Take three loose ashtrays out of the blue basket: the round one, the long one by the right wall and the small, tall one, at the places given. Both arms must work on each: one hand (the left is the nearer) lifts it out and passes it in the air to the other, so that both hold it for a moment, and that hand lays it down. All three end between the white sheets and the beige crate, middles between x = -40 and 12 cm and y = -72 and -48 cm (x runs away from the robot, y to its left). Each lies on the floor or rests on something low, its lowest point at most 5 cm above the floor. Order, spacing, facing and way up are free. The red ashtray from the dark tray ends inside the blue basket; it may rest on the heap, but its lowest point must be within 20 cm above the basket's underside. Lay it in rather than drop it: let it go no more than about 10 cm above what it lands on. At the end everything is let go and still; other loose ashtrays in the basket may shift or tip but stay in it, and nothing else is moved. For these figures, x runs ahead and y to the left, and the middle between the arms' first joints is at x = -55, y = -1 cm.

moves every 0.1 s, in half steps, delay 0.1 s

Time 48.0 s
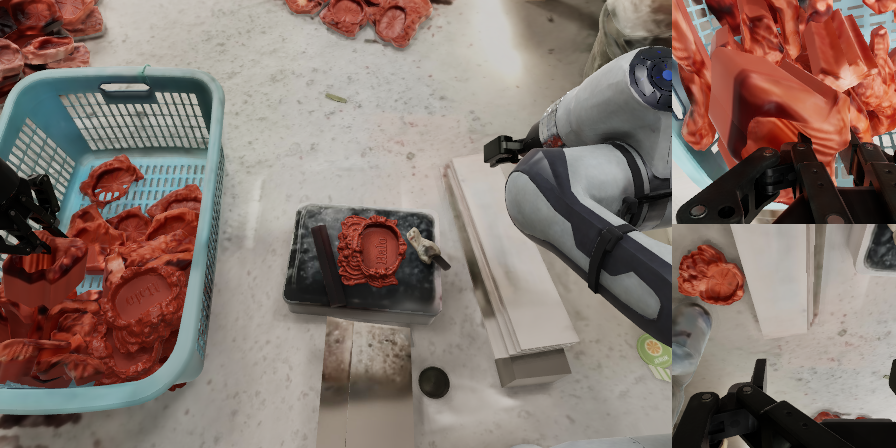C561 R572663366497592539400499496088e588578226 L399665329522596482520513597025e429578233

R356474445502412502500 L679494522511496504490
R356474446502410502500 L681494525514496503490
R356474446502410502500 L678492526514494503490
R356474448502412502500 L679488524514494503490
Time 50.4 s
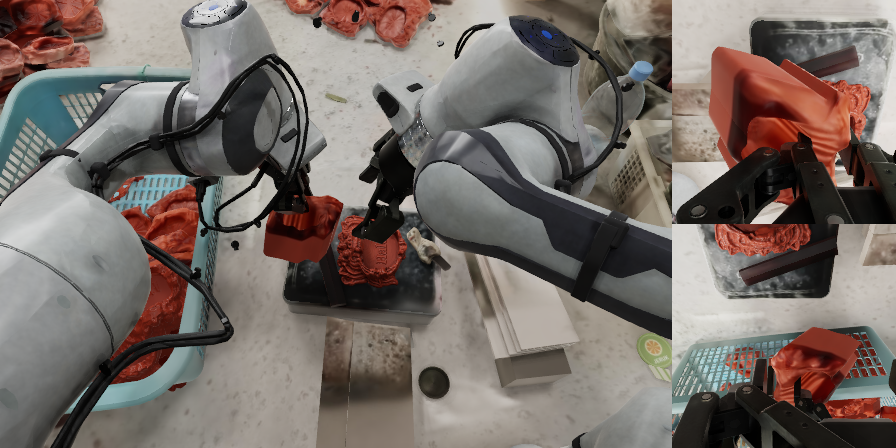C561 R508653339459591506487500401088e604578239 L488667348520598494510504599025e444579238

R496502511 L510486502506502501490
R496502511 L506490499
R496502509 L500494498
R496502509 L497496497
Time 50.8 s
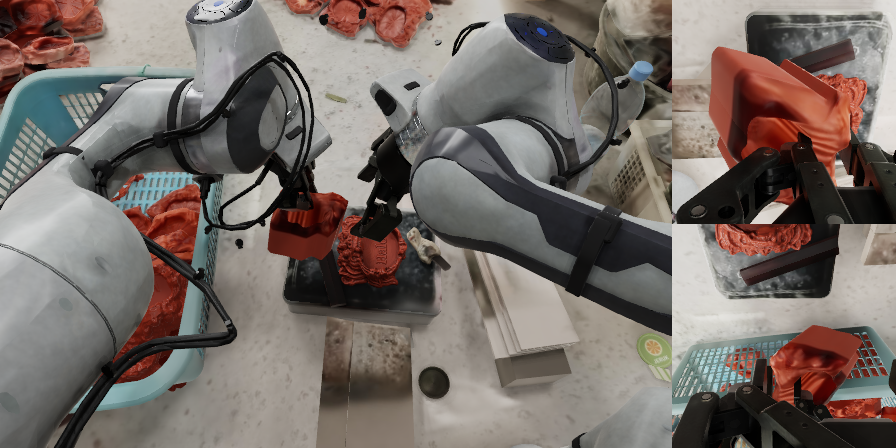C561 R507653339459591505487500401088e604577240 L490666349520598495511503599025e444579238

R496502509 L495498497
R496502509 L495498497
R496502509 L495498497
R496502509 L495498497
R498502508 L495498497
R499502504 L495498497
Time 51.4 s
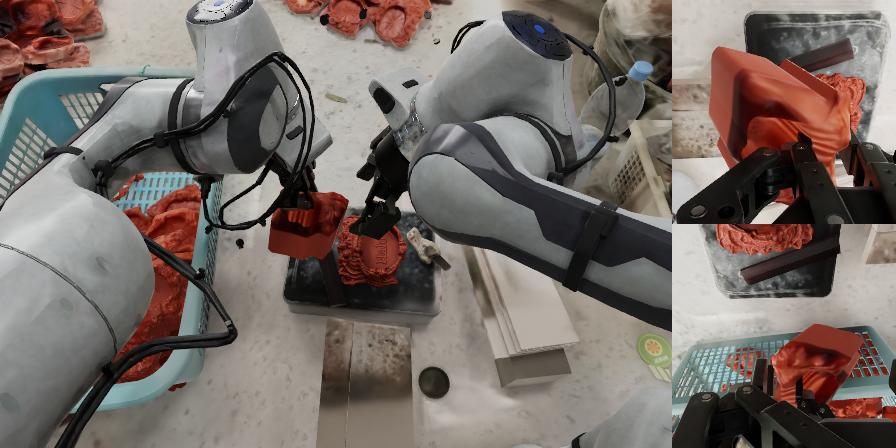C561 R507653340459591505487500401088e603577241 L490665349520598495511503599025e444579238

L495498497
L495498497
R503498497 L493498494
R503498497 L493498494
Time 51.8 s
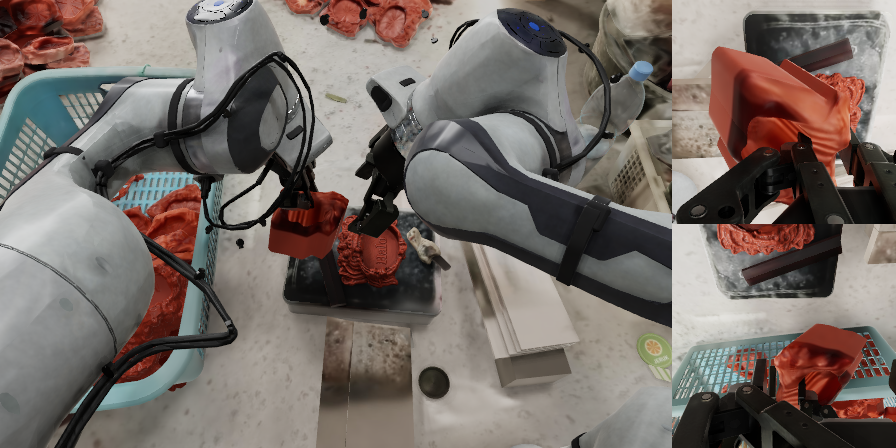C561 R506653341459591505487499401088e602577242 L490665350520598495511502599025e444579238

R503498497 L495498495
R503498497 L495498493
R493506503500498500500 L495498493
R482514506498496502500 L495498493
R469526512496494501500 L495498493
R457536517493492503500 L495498493
R457544519495494503500 L495498493
R459546520 L495500493
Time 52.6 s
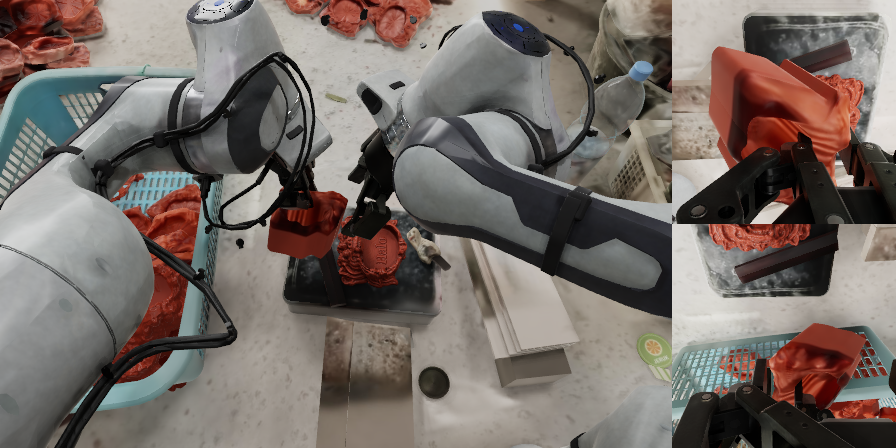C561 R503656341459591501489496401088e600576245 L490665350520598496511502599025e444579238

R466542515 L497500493
R473536511 L499500496
R480528508
R484522507
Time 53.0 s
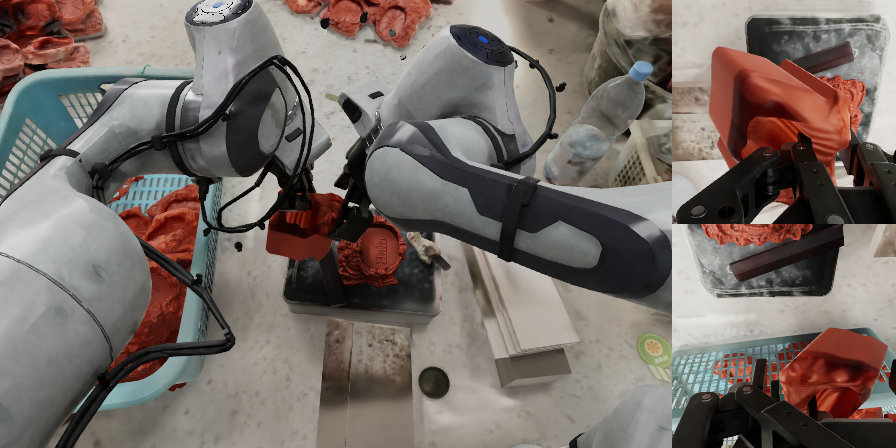C561 R499663342460592499490495401088e595575250 L489665349519598496511502599025e444579237

R489516506
R493510505
R495506503
R497504503
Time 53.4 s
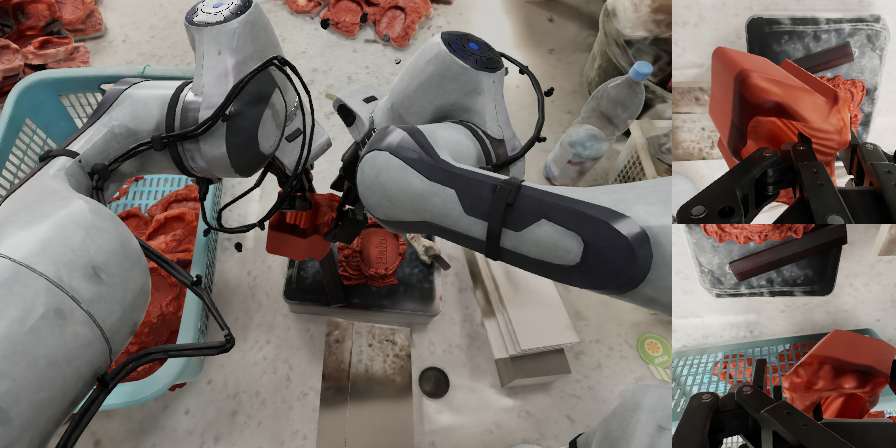C561 R497665343460592499490495401088e594575251 L489665349519598496511502599025e444578237

R497504503
R498504502
R500506500
R500506500
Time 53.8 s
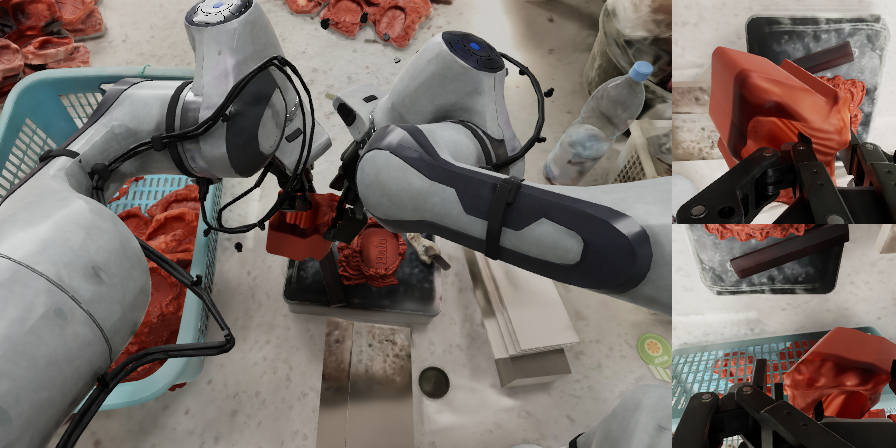C561 R497664343459591500490495401088e594575251 L490665349519598496511502599025e444578237

R500506500
R500506500
R500506500
R500506500
R500506498
hold
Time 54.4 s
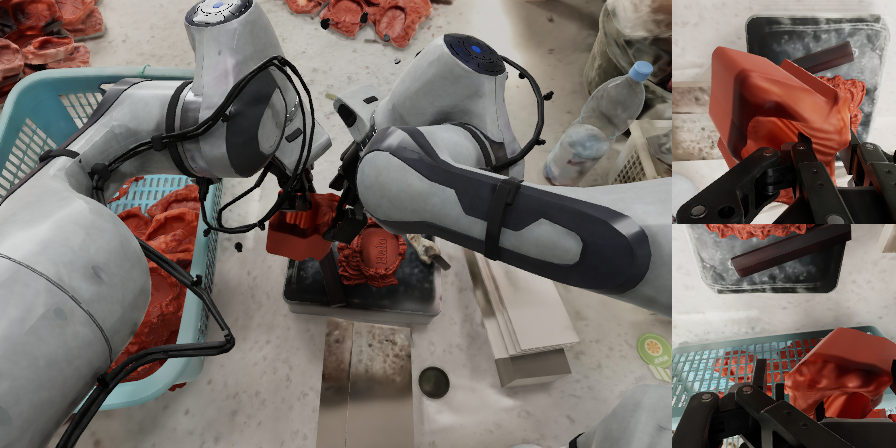C561 R497665343458591500490496401088e593575251 L490665349519598496511502599025e444578237

hold
hold
hold
R497498493500500500460
R494496489500500500460
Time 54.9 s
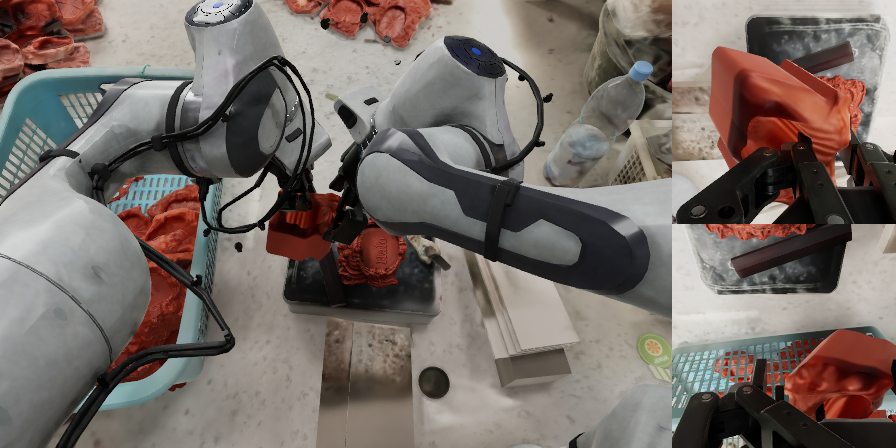C561 R497665343458591500490496401087e593575251 L489665349519598496511502599025e444578237

R494496489500500500460
R497494493502500500460 L503502495
R497494493502500500460 L503502495
R497494493502500500460 L503502495
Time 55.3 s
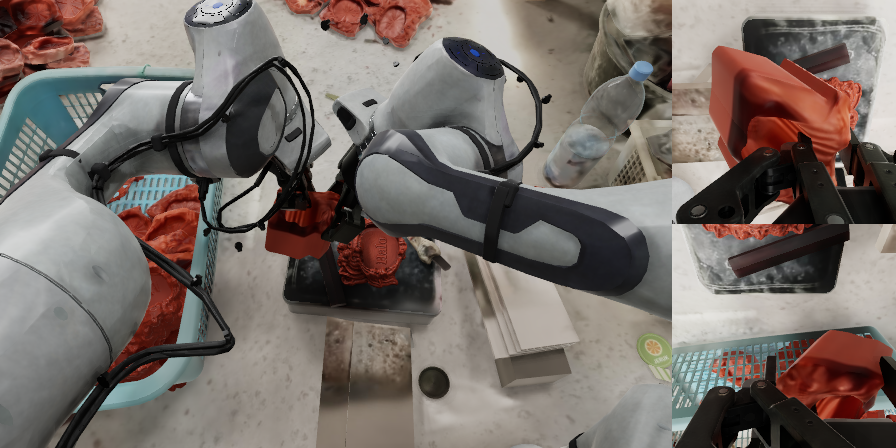C561 R497666343458591500491495401075e593575251 L489665349519598497511501599025e444578237

R497494493 L503502495
R497494493 L503500495
R497492493 L503500497
R497492495 L503498497
R497492495 L502498498
R499492496 L504498499
R499492496 L504498499
R499492496 L504498499
R499490496 L504498499
R499490496 L504498499
R498490498 L504498499
R498490498 L504496501
R498490498 L504496501
R498490498 L504496501
R498490498 L504496501
R500490500 L504496501
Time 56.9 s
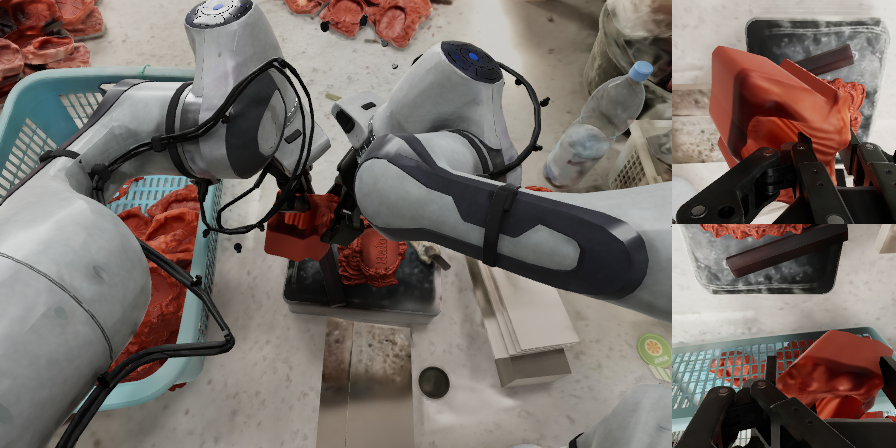C561 R496666342458591500491496400074e594575251 L489666349519598496511502599025e444578237

R500492500 L504498501
R500494500 L504500501
R500494500 L504500501
R500496500 L504500501
R500496500 L504500501500500498523
